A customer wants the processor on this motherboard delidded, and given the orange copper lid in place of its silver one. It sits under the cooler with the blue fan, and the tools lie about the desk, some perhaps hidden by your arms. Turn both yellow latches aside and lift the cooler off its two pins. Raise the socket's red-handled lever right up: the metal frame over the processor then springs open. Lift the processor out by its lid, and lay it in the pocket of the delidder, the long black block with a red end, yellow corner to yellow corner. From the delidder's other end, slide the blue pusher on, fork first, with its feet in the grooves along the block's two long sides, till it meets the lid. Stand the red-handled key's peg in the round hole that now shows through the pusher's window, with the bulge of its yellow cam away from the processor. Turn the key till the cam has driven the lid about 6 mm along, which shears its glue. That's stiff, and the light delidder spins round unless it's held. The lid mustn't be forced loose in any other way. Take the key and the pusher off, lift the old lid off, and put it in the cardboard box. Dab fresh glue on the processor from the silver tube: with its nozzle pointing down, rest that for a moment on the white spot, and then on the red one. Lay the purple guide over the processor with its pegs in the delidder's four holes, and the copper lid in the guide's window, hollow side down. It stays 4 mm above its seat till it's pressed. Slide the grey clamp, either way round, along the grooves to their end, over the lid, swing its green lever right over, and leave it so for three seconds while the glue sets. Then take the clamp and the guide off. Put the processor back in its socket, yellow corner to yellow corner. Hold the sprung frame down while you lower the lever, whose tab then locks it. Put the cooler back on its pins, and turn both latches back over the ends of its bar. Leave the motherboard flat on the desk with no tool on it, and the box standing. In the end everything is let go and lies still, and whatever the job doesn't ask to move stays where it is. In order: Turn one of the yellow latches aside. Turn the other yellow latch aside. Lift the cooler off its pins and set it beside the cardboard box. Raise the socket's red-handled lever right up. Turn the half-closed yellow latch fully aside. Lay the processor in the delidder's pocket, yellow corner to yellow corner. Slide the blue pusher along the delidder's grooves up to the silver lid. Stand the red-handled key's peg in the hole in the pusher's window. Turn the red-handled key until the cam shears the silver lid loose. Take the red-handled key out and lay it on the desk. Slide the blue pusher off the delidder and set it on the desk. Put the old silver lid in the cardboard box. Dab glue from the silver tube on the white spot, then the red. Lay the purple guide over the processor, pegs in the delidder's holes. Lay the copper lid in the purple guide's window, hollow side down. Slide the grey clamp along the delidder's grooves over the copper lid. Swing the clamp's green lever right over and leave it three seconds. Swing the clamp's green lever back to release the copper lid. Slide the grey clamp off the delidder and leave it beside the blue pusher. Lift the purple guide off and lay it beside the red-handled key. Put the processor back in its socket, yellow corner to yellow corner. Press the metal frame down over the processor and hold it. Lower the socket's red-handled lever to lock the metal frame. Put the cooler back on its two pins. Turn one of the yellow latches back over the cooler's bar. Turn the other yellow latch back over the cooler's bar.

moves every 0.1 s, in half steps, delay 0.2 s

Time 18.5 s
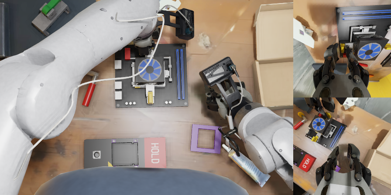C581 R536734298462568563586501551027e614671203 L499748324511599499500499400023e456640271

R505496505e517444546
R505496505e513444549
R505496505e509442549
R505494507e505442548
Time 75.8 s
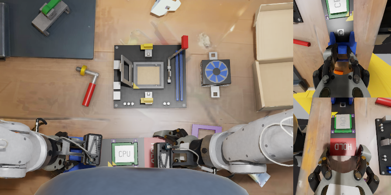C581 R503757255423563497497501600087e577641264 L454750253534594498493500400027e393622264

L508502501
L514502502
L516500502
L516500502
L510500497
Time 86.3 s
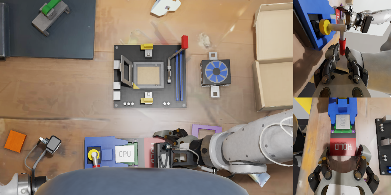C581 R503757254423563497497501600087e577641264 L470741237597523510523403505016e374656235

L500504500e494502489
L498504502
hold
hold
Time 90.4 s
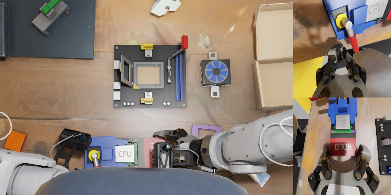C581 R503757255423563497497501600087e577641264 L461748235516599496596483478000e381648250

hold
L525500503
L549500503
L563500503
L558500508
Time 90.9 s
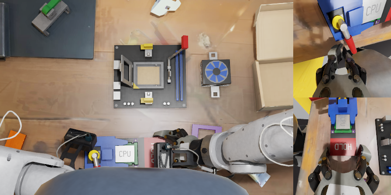C581 R503757255423563497497501600087e577641264 L464749235515599496596484478000e385650253

L555500519
L552500527e562492540
L548500540e558482538
L543500545
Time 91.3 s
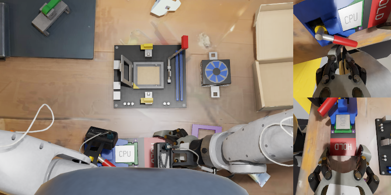C581 R503757255423563497497501600087e577641264 L476749237515599495596484478000e398652262

L536500556
L533498566e545456530
L521496576506500497500e541440531
R499500494 L503498582508502501500
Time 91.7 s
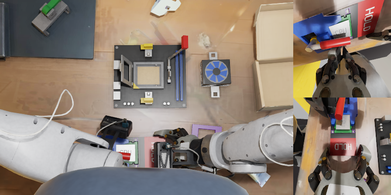C581 R503757255423563498497500600087e577641264 L483749243515599493596484478000e407648268

R499500494 L489500582508500501500
R499500494 L482500575
R499500494 L469502571e507450507
R499500494 L461502566e505448507
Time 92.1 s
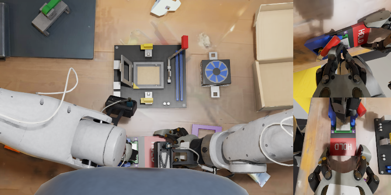C581 R503757255423563498498500600087e577641264 L485748255517598494596482477000e412639272

R499500494 L468502545505500505500
R499500496 L483502523
L493502507
L495502505
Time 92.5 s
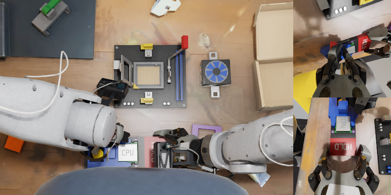C581 R503757255423563498497500600087e577641264 L480748264516599495596483477000e412632273

L495502505
L495502505
L495502505
L496502503
L496502503
hold
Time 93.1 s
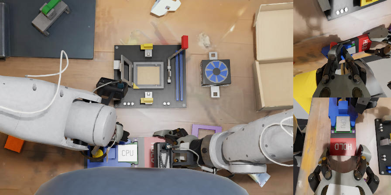C581 R503757255423563498497500600087e577641264 L480748265516599495596484477000e412631273

hold
L502484502
L508468501
L506448501495500478500
L502436498490502457500
R503502504 L475448506489502447500
R503502504 L468462504487504437500
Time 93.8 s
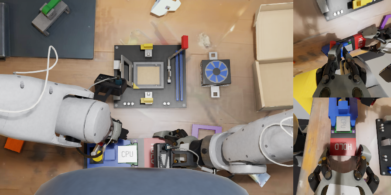C581 R503757254422563497497501600087e577641264 L480741266526596494594474477000e406628270

L456486506485502437536
L455502508483500438536
L456526506483500438527
L458544506486502439508
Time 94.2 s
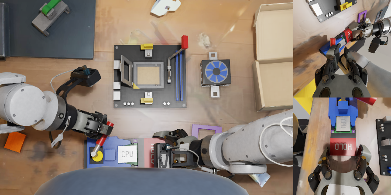C581 R503757254422563497497501600087e577641264 L474734268566573484570432478018e386629258

L470548500487502453500
L482546500491502467500
L496524499496502482500
L501512496e501522494
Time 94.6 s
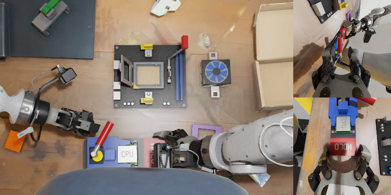C581 R503757254422563497497501600087e577641264 L467740269589540477537408484035e386644256

L508494497e495508493
L506494497
L508494497
L507494495
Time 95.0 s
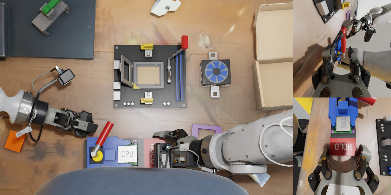C581 R503757254422563497497501600087e577641264 L466743270590537477534407485035e388650256

L508494497
L508494497
L506494497
L506494497
L506494497
L506494497
L506494497
L506496497
L504498499
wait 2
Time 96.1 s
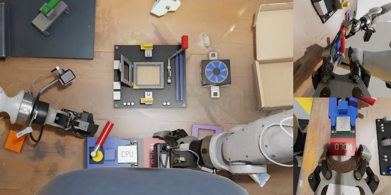C581 R503757254422563497497501600087e577641264 L466743269590536476533407485035e388651256

L521506489500504498500
L539514478500508498500
L542514480
L533512489e501524490
L517506494e494518487
L506500499
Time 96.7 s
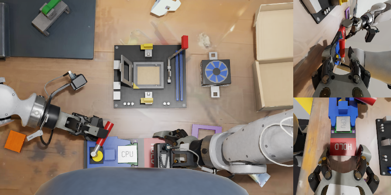C581 R503757254422563497497501600087e577641264 L473745266590535473532407484035e391653257

L500500500500498500465
L500500502500498500465
L500500500500500500478
L500500500500500500482
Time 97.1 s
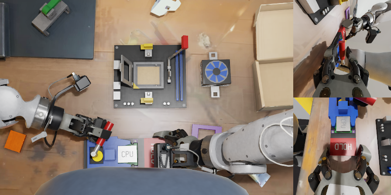C581 R503757254422563497497501600087e577641264 L474746266590535474532406484020e390655255

L500500500500500500482
L500500500500500500482
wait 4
L507500495500514500490
L513498490500526500490
L511492492500524500490
L507486495500516500490e502504500
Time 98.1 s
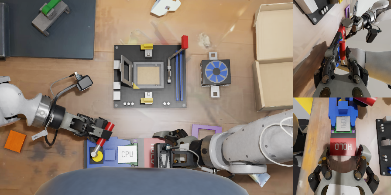C581 R503757254422563497497501600087e577641264 L475746265588535468531406483018e391655256

L504476497500508500490e482498488
L502466500
L502454500
L502442502
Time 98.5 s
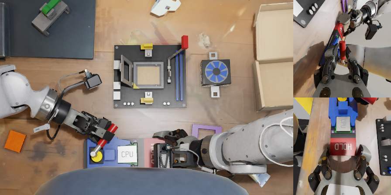C581 R503757254422563497497501600087e577641264 L476742264584535459529407480018e392655257

L501462504
L500486502
Le493504493
hold
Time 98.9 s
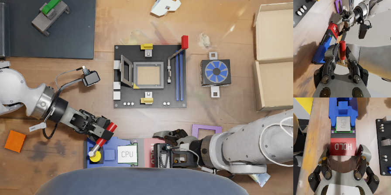C581 R503757254422563497497501600087e577641264 L476734264584535459529406480018e388650256

hold
hold
hold
L485502508512502511490
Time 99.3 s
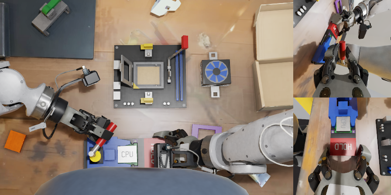C581 R503757254422563497497501600087e577641264 L476734264584535459529406480018e387650255

L470504516523504523490
L446500536537508535490
L428502546547512546490
L417504556551512547490
L413506555551512547490
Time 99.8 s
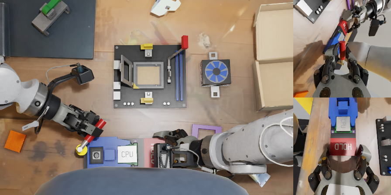C581 R503757254422563497497501600087e577641264 L467737268572560465547421460018e382642253

L409512555551512549490
L411514555549514548490
L412522553549514548490
L414528548549512548490
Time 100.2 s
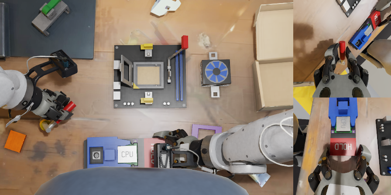C581 R503757254422563497497501600087e577641264 L447740280539591489564464432018e376632248

L421534541547512548490
L425540539547514548490
L452546521531512536490
L472552502517508522490
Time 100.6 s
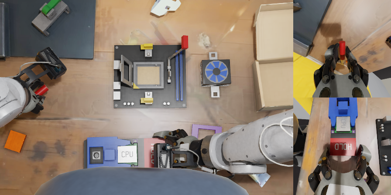C581 R503757254422563497497501600087e577641264 L428747292503597525562518423018e376631248

L486542502508504511490
L495532495e519514518
L502514502
L500506502
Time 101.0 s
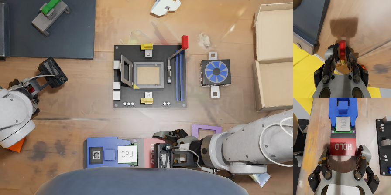C581 R503757254422563497497501600087e577641264 L422755294491593536555535424018e381635254

L500502502502500500514
L500500500502500500512
L500500500500502500510
hold
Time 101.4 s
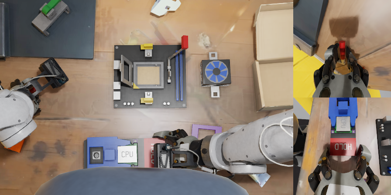C581 R503757254422563497497501600087e577641264 L422756294491592537555536424024e382635255

hold
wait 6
L501482496
L503464492
L525450474495508495500
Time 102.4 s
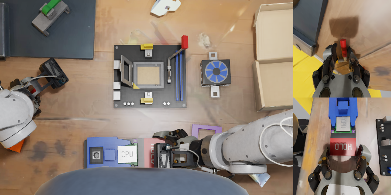C581 R503757254422563497497501600087e577641264 L422756294491593537554536424029e382635254

L547446457493516491500
L575458441488524488500
L595474426486532484500
L600482421486532484518
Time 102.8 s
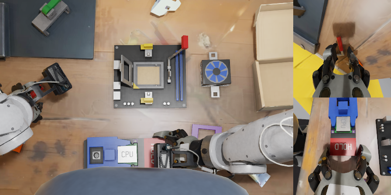C581 R503757254422563497497501600087e577641264 L429747287498594533549530418029e379629252

L602486419486530484518
L604488421485530482511
L604492417484532484500
L602494419484532484500e548508544
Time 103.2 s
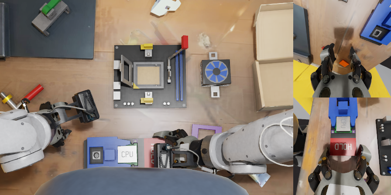C581 R503757254422563497497501600087e577641264 L450743272516596522532516406045e382628255

L602494419483534482500e552510543
L572496439488526488500
L547498461493518491500
L524500481495510495500
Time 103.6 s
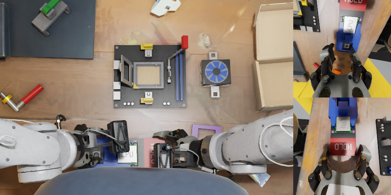C581 R503757254422563497497501600087e577641264 L469742256530595506510503401046e390630262

L507500495
hold
hold
hold
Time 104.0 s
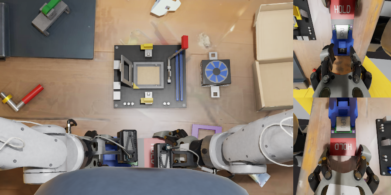C581 R503757254422563497497501600087e577641264 L473742253534594501504500400046e393632264

L504524499
L506546501500504500500
L504548501
L504540497
L502522498
L500508498
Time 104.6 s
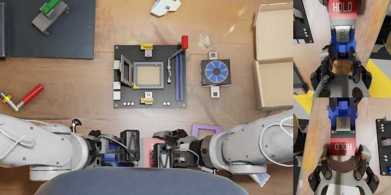C581 R503757254422563497497501600087e577641264 L475749253534594501503500400046e396636265

L500502500500500500460
L500500498500500500460
L500500498500500500466
L500500498500500500473
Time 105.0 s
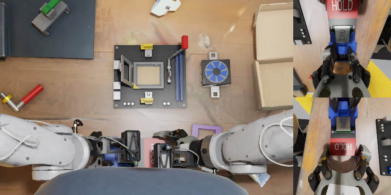C581 R503757254422563497497501600087e577641264 L475751253534594501503500400030e397638266

L500500498500500500473
L500500498500500500473
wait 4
L482500500
L464498499
L445498500
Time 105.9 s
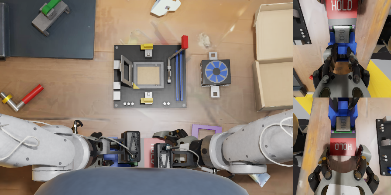C581 R503757254422563497497501600087e577641264 L474751253534594501502500400027e396637265

L435498499
L431500499
L431500499
L445500500
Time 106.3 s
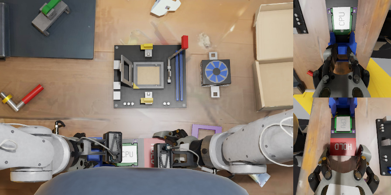C581 R503757254422563497497501600087e577641264 L463751253534594501502500400027e388634260

L458500500
L480498501
L494498503
hold
